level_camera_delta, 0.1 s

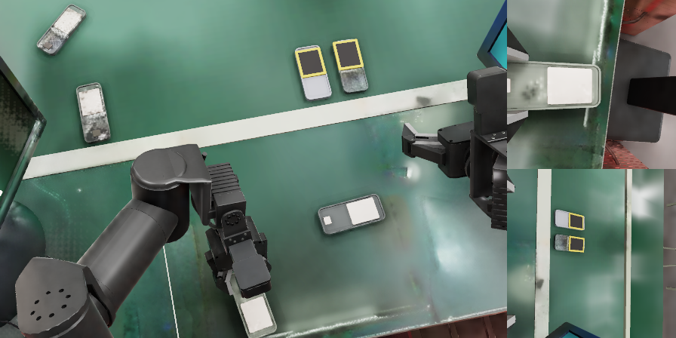R 272 871 403, -16 66 73, 98 0 22, 106. L -15 1086 210, 14 91 -40, -94 -1 -34, 49. Camera 1131, 0 94 35, 100 0 0

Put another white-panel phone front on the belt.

R500500500500500500501 L500496500500500499486
